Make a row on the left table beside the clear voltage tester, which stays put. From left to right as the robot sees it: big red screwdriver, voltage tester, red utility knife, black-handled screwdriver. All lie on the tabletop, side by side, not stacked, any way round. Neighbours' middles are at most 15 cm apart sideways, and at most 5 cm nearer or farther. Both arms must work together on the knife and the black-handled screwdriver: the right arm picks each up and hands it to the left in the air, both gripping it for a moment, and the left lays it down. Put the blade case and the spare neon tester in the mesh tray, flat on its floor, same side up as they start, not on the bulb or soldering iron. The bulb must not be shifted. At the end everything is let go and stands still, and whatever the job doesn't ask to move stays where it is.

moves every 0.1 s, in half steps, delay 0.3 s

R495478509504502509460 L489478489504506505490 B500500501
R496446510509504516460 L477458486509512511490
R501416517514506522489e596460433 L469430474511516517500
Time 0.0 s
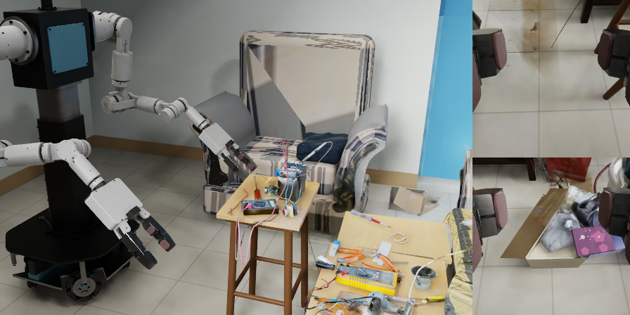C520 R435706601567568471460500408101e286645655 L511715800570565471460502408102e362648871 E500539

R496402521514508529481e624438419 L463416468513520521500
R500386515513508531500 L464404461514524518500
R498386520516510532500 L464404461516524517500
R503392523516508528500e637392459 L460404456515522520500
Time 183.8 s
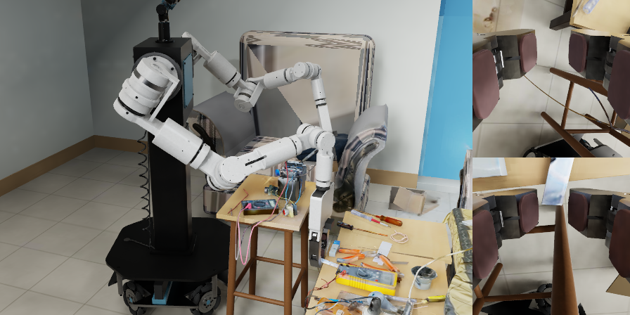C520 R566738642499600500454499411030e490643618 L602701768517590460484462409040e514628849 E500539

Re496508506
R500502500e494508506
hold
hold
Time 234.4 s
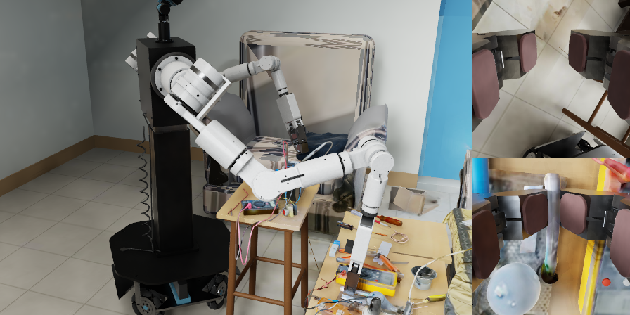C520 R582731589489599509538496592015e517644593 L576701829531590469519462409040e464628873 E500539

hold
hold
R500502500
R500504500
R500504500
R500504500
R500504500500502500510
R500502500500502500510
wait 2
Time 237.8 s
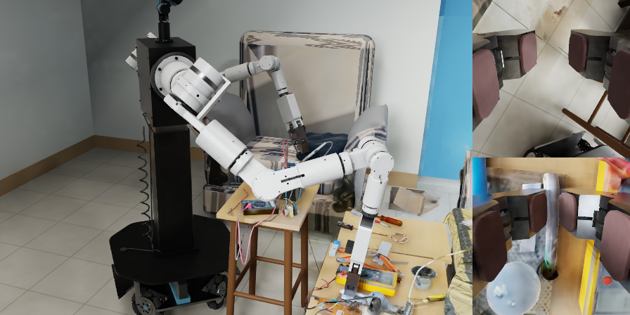C520 R583732589490599509539495592023e517644593 L576701829531590469519462409040e464628873 E500539

hold
hold
hold
hold
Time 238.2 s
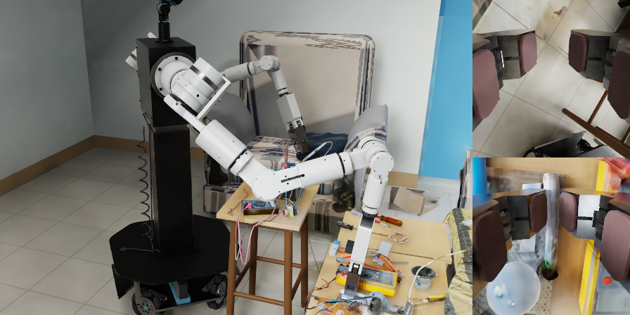C520 R583732589490599509539495592023e517644593 L576701829531590469519462409040e464628873 E500539

hold
hold
hold
hold
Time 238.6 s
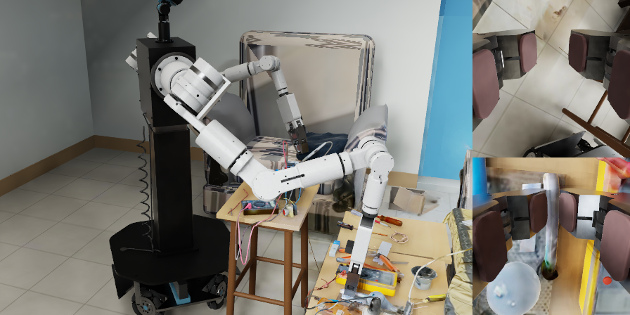C520 R583732589490599509539495592024e517644593 L576701829531590469519462409040e464628873 E500539

hold
hold
hold
hold
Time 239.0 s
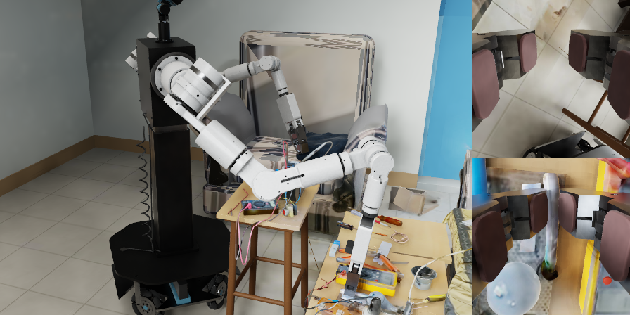C520 R583732589490599509539495592024e517644593 L576701829531590469519462409040e464628873 E500539

hold
hold
R500500500500500500507
R500500500500500500507
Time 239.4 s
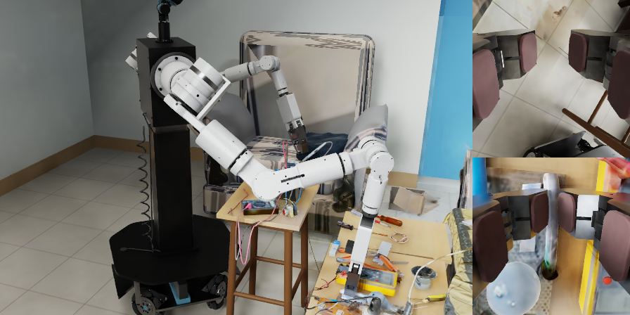C520 R583732589490599509539495592024e517644593 L576701829531590469519462409040e464628873 E500539

R500500500
R500498500500500500505
hold
hold
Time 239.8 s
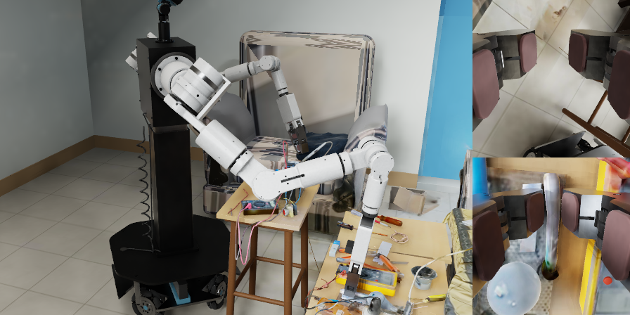C520 R583732589490599509539495592032e517644593 L576701829531590469519462409040e464628873 E500539

R500482500
R500464500500500500505
R504448499
R505436497
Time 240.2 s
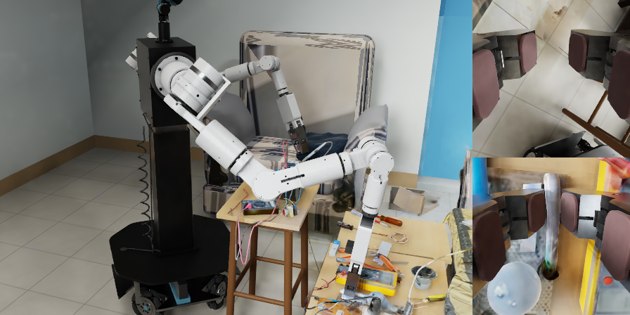C520 R582731589489599509539496592032e517643593 L576701829531590469519462409040e464628873 E500539

R506432500501496498500
R508432503501490498506
R509448509499464497507
R513462519499440496510
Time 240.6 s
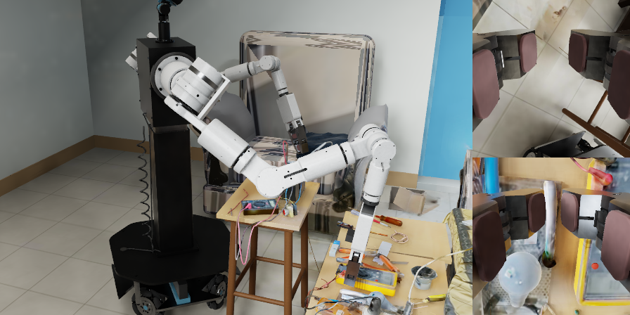C520 R582719589489599510538495592033e520640593 L576701829531590469519462409040e464628873 E500539

R511474525499428496500
R510480527499422496500
R510482528497420495500e506502513
R510484533498418493500e504504512
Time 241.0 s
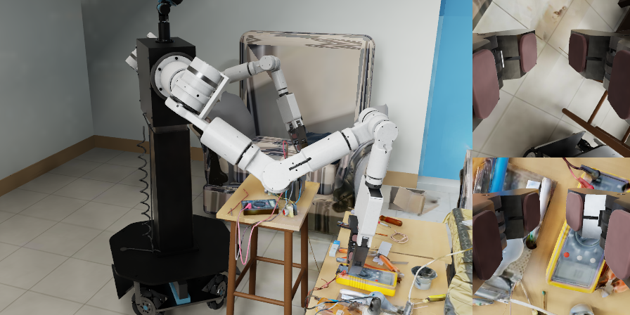C520 R585710593489599505499494600040e524636593 L576701829531590469519462409040e464628873 E500539

R510488541502418494500
R507490542501420496505
R506492546499420496500
R505494548499418496500
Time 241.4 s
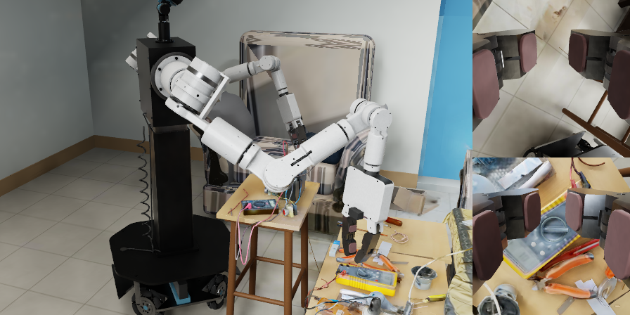C520 R587706600492600500440495580040e525636594 L576701829531590469519462409040e464628873 E500539

R504496550501418498500
R506496551501420498500e504502512
R506496546500420500500e509498516
R506498544501420504500
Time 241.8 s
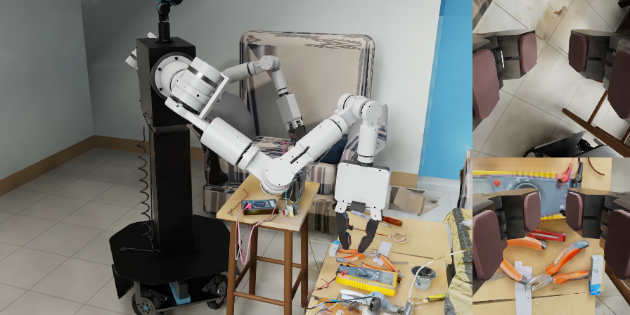C520 R588705611496600497405497530040e525635595 L576701829531590469519462409040e464628873 E500539

R505500535499420508500
R507498530497420509500
R506498525496420513500
R506498525495422515500
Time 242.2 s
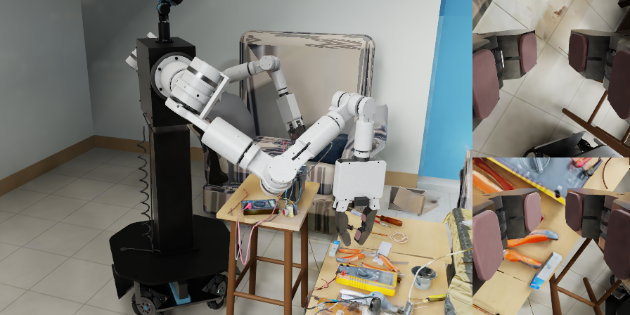C520 R589704619496600495405494469039e528633598 L576701829531590469519462409040e464628873 E500539

R511524518497444509500e519496538
R512550515496466505500e504514531
R505556510499484504500
R505548504
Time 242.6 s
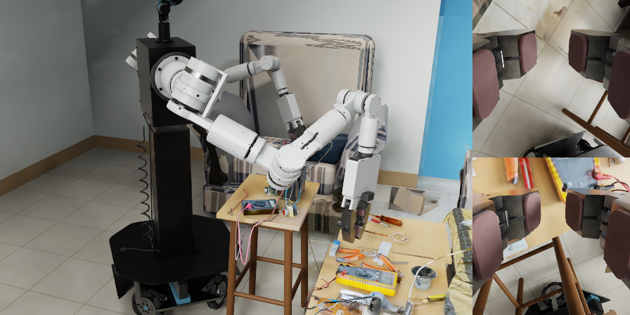C520 R592705624492599489436486424038e533629602 L576701829531590469519462409040e464628873 E500539

R500526500
R499508497
hold
hold
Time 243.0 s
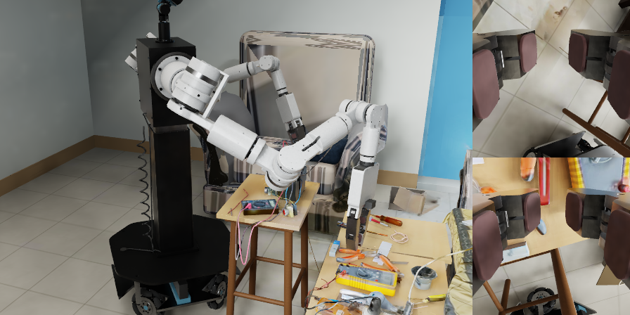C520 R593715627491599488442485420037e534631606 L575701830531590469519462409040e464628873 E500539

hold
hold
hold
hold
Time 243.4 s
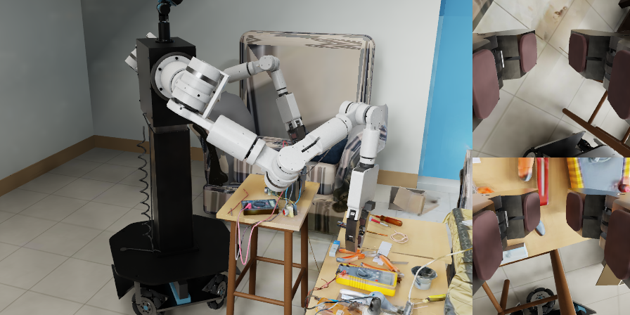C520 R593715627491599488442485420037e533631606 L575701830531590469519462409040e464628873 E500539

hold
hold
R497500501500500500505
R498500499
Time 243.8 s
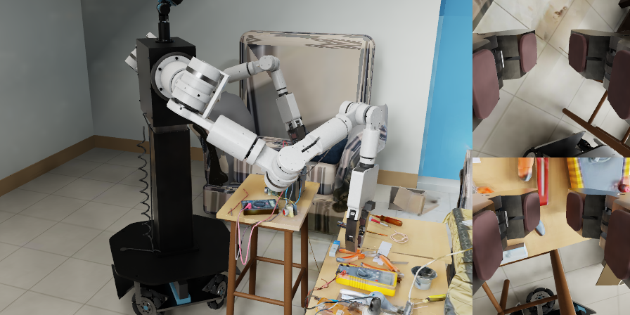C520 R593715627491599488442485420036e533631606 L575701830531590469519462409040e464628873 E500539

hold
hold
R499502502500500500505
hold
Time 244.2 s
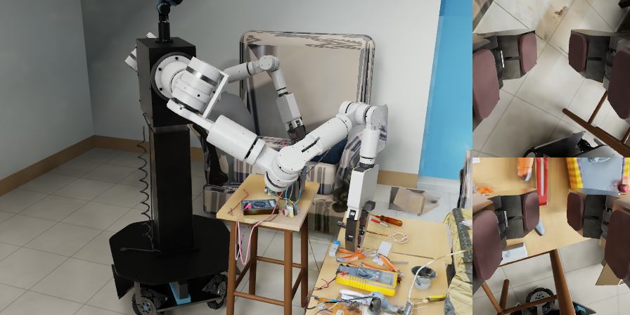C520 R593715627491599488442485420035e533631606 L575701830531590469519462409040e464628873 E500539

hold
hold
hold
hold
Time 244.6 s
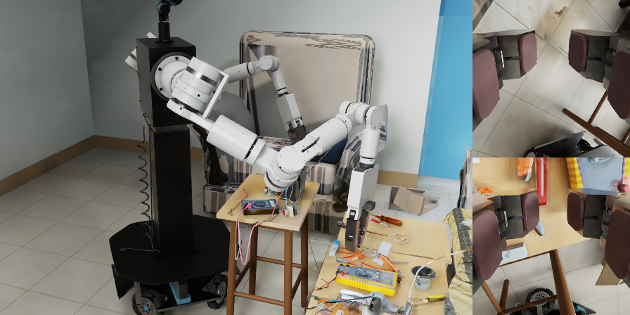C520 R593715627491599488442485420036e533631606 L575701830531590469519462409040e464628873 E500539

hold
hold
hold
hold
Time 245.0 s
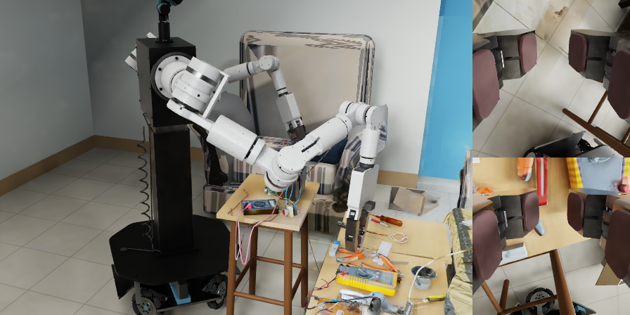C520 R593715627491599488442485420036e533631606 L575701830531590469519462409040e464628873 E500539

hold
hold
hold
hold
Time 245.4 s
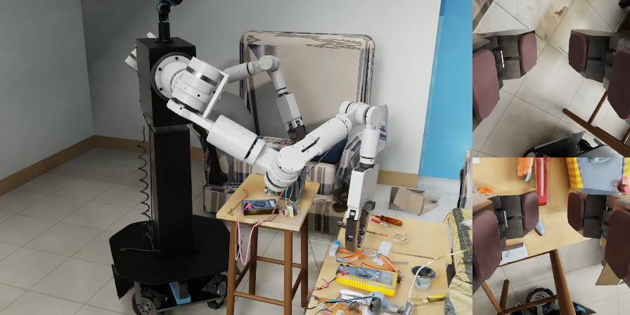C520 R593715627491599488442485420036e533631606 L575701830531590469519462409040e464628873 E500539

hold
hold
hold
hold
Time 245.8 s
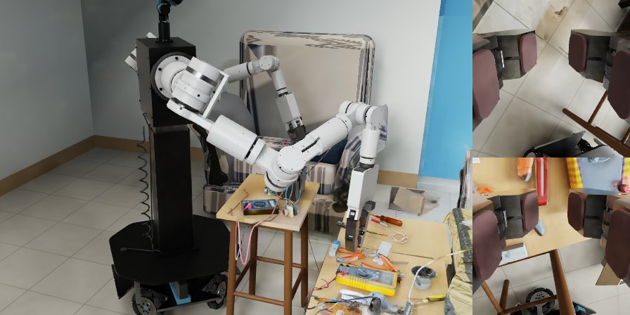C520 R593715627491599488442485420036e533631606 L575701830531590469519462409040e464628873 E500539

hold
hold
hold
R501500498500500500505
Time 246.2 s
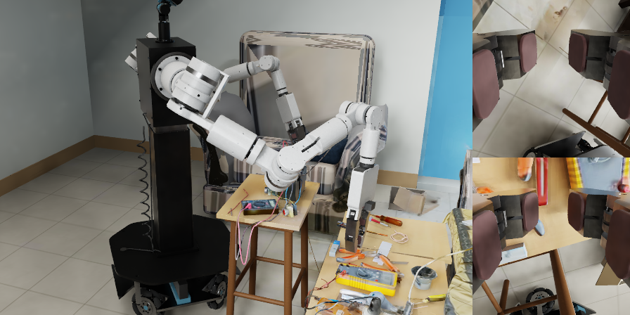C520 R593715627491599488442485420037e533631606 L575701830531590469519462409040e464628873 E500539

hold
hold
hold
hold
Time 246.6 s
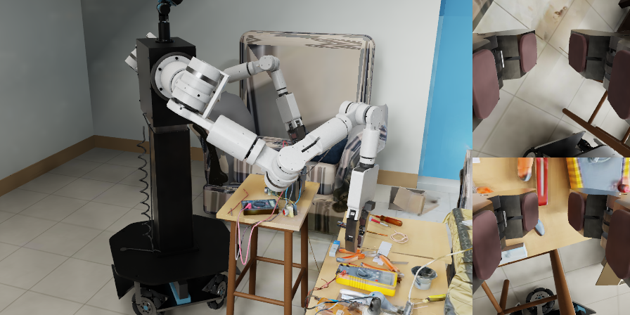C520 R593715627491599488442485420038e533631606 L575701830531590469519462409040e464628873 E500539

hold
hold
hold
hold
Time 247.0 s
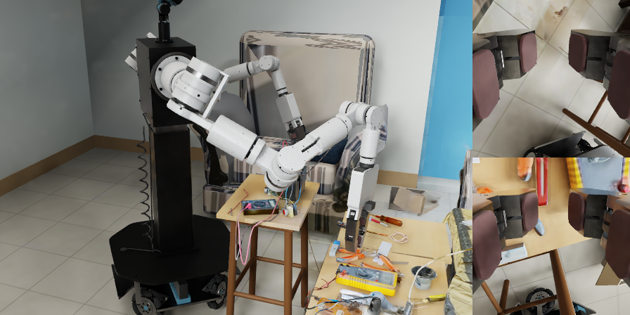C520 R593715627491599488442485420039e533631606 L575701830531590469519462409040e464628873 E500539

hold
hold
hold
hold
